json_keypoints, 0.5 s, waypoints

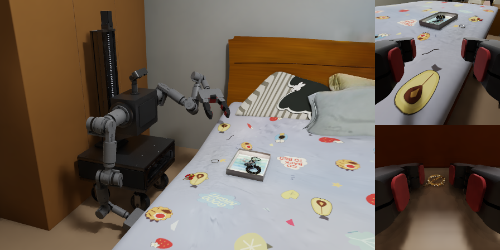R 472 -379 23, 95 -1 -32, -1 -100 -1, 65. L 618 212 666, 52 -77 -37, -83 -55 -4, 106. Base. Camera 1166 -1920 1391, -33 88 -34, 94 35 0
{"right": {"points": [358.2, -378.4, 62.1, 472.1, -336.5, 23.6, 471.3, -421.9, 22.8]}, "left": {"points": [555.5, 303.5, 710.2, 565.9, 177.0, 662.7, 670.9, 246.3, 668.3]}, "base": [0.0, 0.0, 0.000]}

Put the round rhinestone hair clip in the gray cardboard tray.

{"right": {"points": [357.8, -378.3, 60.9, 471.4, -364.1, 21.6, 470.8, -395.7, 21.4]}, "left": {"points": [555.5, 303.6, 710.2, 565.9, 177.1, 662.8, 670.9, 246.3, 668.3]}, "base": [0.0, 0.0, -0.002]}
